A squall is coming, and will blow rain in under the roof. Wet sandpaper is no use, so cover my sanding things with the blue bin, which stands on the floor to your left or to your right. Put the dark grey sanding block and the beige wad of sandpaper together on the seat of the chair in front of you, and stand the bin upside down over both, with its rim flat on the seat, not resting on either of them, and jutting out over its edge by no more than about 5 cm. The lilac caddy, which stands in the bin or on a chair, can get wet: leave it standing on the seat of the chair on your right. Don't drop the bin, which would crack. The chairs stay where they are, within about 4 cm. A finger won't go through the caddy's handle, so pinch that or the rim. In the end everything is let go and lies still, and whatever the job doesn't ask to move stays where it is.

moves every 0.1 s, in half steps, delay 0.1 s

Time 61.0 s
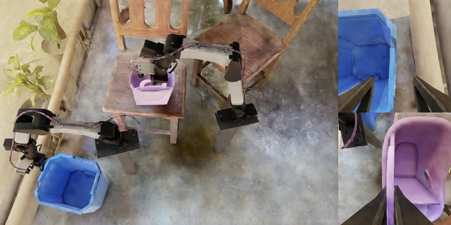C563 R481731404468595497492501600008 L323829330493588453403505525054

R503512502500500493493
R498512503
R497510505
R495508504
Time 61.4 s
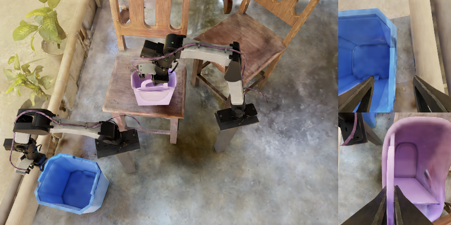C563 R483732403471596497492501600007 L323829330493588453403506525054

R495504504
R498500503
hold
hold
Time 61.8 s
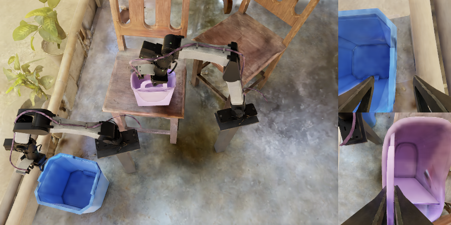C563 R482733404472596496492501600007 L323829330493588453403506525054

hold
R509484511500504500494
R518466520500506500493
R538456533500512500493
R556456549499518497493
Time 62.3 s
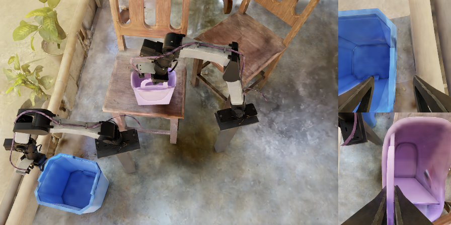C563 R483730405471596497493501600007 L323829330493588453403506525054

R560468544498518496493
R572462543497520498493
R575456542499522502494
R585458547497524501493
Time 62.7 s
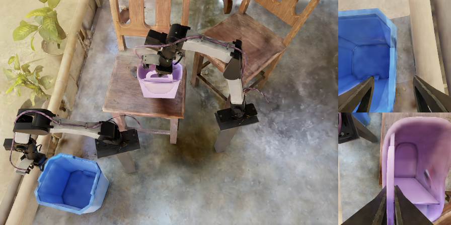C563 R489727413474596499503502600007 L323829330493588453403506525054

R569472531497518501493
R567486530495518497494
R569494533495520497493
R578492542494524498494
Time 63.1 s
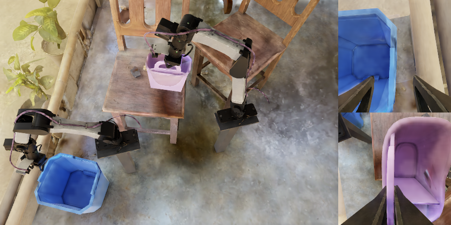C563 R498723421473596502513502599007 L323829330493588453403506525054

R566490531496518499493
R564486530497518501494
R564490530497516501493
R576496538496520499493
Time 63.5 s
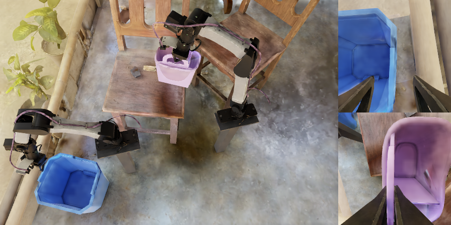C563 R507722429474597504525503597007 L323829330493588453403506525054

R563496529496516499493
R562496526496516499494
R561496528497516501493
R571498537496518499493
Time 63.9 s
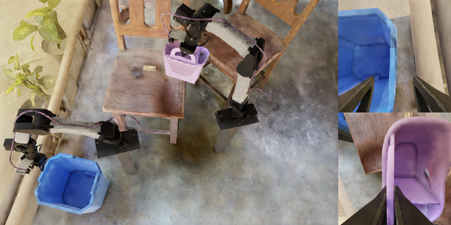C563 R516721437476597506536503593008 L323829330493588454403506525054

R559498527497514501493
R558498526497514501493
R559500527497514501493
R567500537497518501493
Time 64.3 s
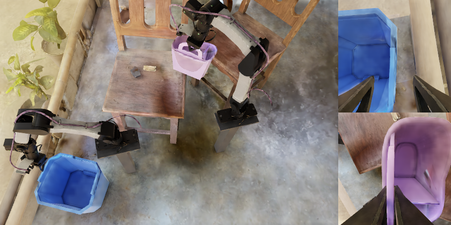C563 R525722445477597508545503589008 L323829330493588454403506525054

R555500526497514501493
R551500525498512499493
R553502529498514499493
R562502543498518499493
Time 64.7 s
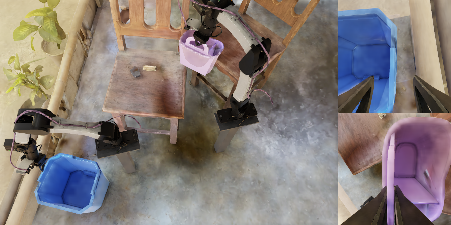C563 R533722453478597511554503584008 L323829330493588454403506525054

R549502534497514501493
R543504537500512500493
R541506543500512500493
R548508557500516500493
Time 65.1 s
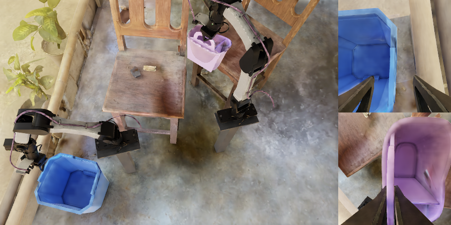C563 R542722460480597513562502579008 L323829330493588454403506525054

R537506548499512502493
R535506548502512501493
R538506551502512501493
R546506564503516502493
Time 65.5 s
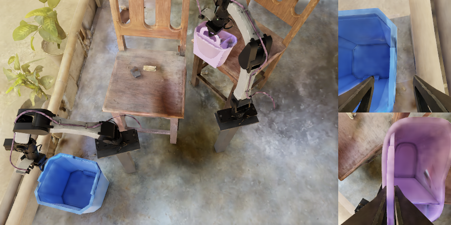C563 R550723468482597515568502573008 L323829330493588454403506525054

R535506551503512502493
R535510551503512502493
R536510554503512502493
R543510568505514503493
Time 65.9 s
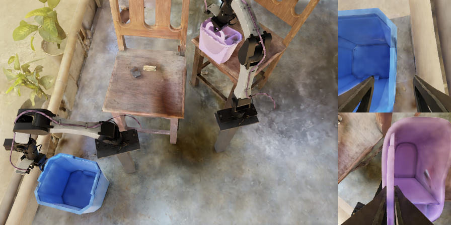C563 R557724476484597517574501567008 L323829330493588454403506525054

R534510556503512502493
R534514556503512502493
R534516556505512503493
R542518566505514503493
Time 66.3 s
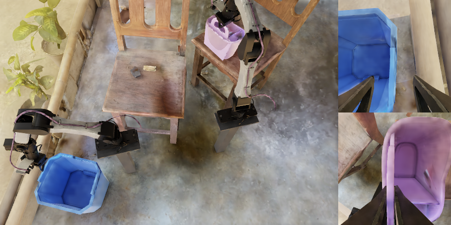C563 R564726485485597519579500561008 L323829330493588454403506525054

R534514553505512503493
R529518549505510503493
R522520542505508503493
R519520543505508503493
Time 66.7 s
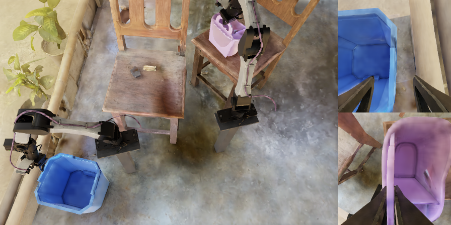C563 R570729493487597521583500555008 L323829330493588454403506525054

R519520543505508503493
R517516536505506503493
R512514528505506503493
R507512522505504503493
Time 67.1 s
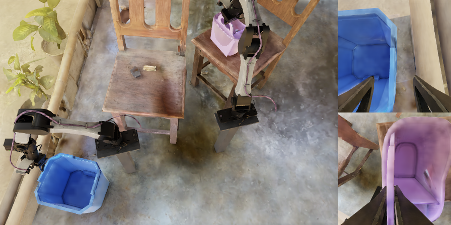C563 R573732498487597522585499552008 L323829330493588454403506525054

R505514521505504503493
R505518518
R506524516
R507530515
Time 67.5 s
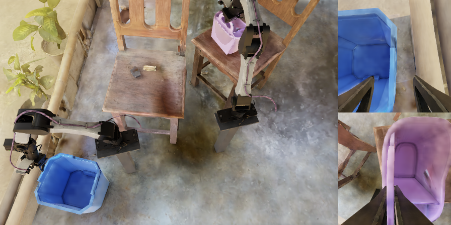C563 R574732500487596525586498551008 L323829330493588454403506525054

R506530512498504503493
R503526509
R500520507
R499516504
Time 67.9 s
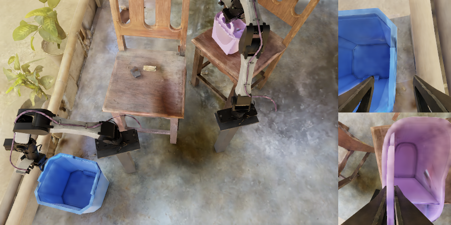C563 R575734501488596525586498551008 L323829330493588454403506525054

R498516503
R498516503
R499512502
R499506502
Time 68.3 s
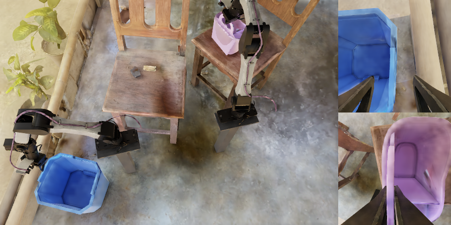C563 R575736502487596525586498551008 L323829330493588454403506525054

hold
hold
hold
hold
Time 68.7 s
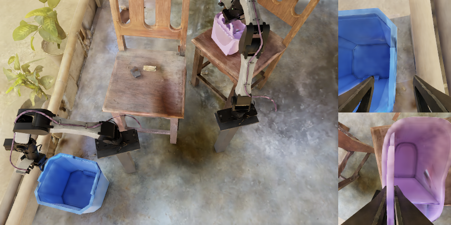C563 R575736502487596525587499550008 L323829330493588454403506525054

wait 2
R500512500
R500520500
R500518500
R501510503
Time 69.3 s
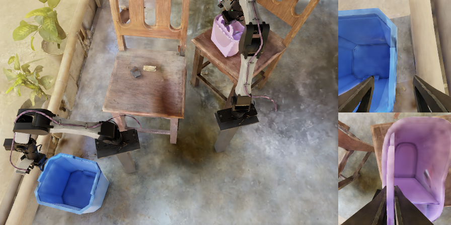C563 R575740501486597522587501550007 L323829330493588454403506525054

R501502506507500500494
R499502504507500500493
R499504504507500500493
R500510507
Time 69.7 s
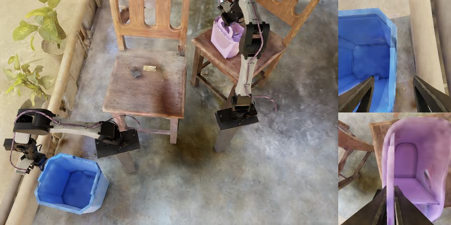C563 R575741501486596523587501550008 L323829330493588454403506525054

R500516507
R500516507
R501514506
R502514504
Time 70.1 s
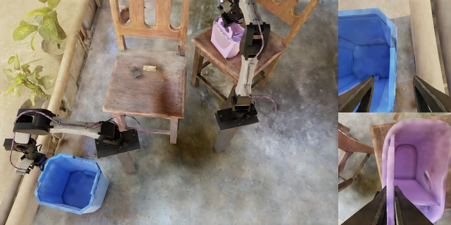C563 R575742502485596525587500549008 L323829330493588454403506525054

R503514502
R504514501
R504512501
R504512501
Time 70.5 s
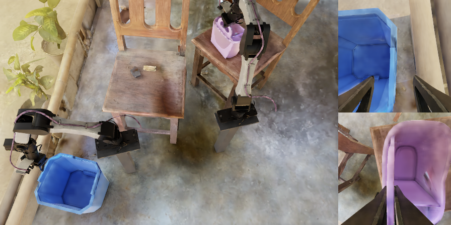C563 R575742502485595526587500549008 L323829330493588454403506525054

R504512501
R504512501
R504512501
R504512501
R504512501
R504512501
R504512501
R504512501498498496535
R504512501498498496535
R506510499498498496526
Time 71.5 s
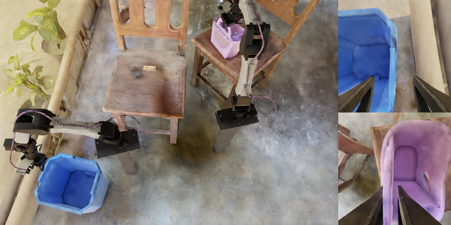C563 R575743502485595526587500549028 L323829330493588454403506525054

R504500498
R502496497
R501496496
R501496496
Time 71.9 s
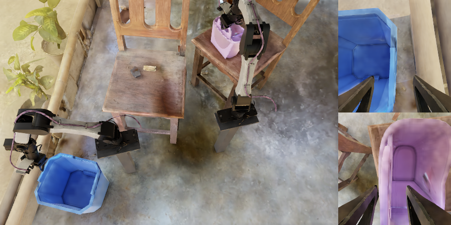C563 R575744503486596526587499550042 L323829330493588454403506525054

R500476493
R502458490
R504432488
R505420482
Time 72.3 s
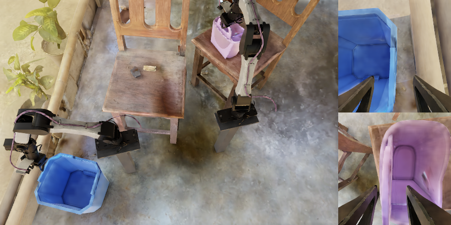C563 R575740503486596526586499550042 L323829330493588454403506525054

R506424477
R505436472490500500500
R502466472487500501500
R501492474487500501500
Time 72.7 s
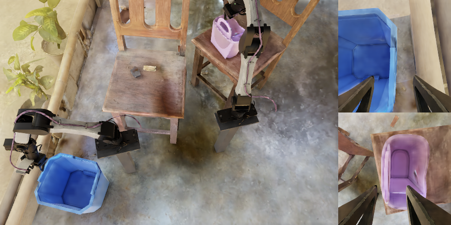C563 R576727503486594530587496550042 L323829330493588454403506525054

R499508473487500501500
R500506483492500502500
R499504487494500501500
R500504490
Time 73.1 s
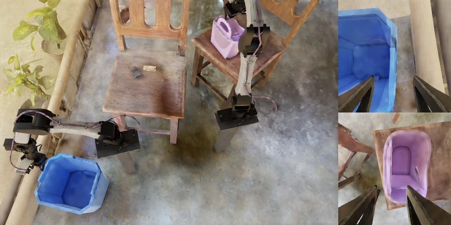C563 R576726501487596526587498550042 L323829330493588454403506525054

R498502492
R499502494
hold
hold
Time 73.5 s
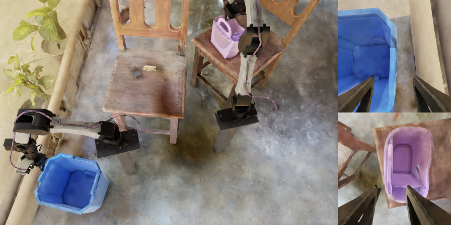C563 R577727500487596524587499550042 L323829330493588454403506525054

R497496501
R497494501
R497494501
R497494501
R497494501
R497494501
R497494501
R497496501 L502516497498500499500
R499496502 L505534493
R499496502 L508556488496500495500
R499496502 L509568487495500497500
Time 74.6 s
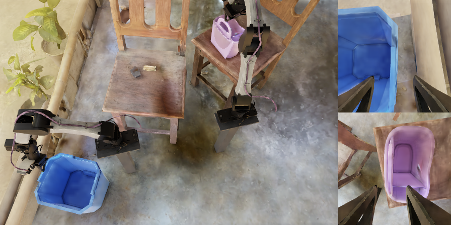C563 R576727500486596524587500550042 L325831331494588454403507525054

R500496500 L498566482
R500496500 L487556476495500504500
R500496500 L477542474495500507500
R500496500 L475534473494500508500
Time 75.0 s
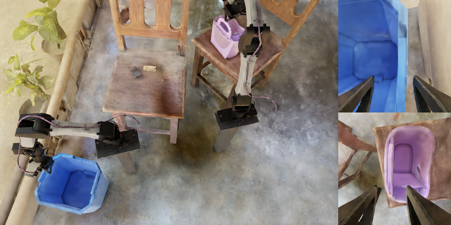C563 R576727500486596524587500550042 L328843330498589454404511525054

R500496500 L480524476495500507500
R500496500 L484520481495500504500
L484512484495502504460
L486504485495502504460
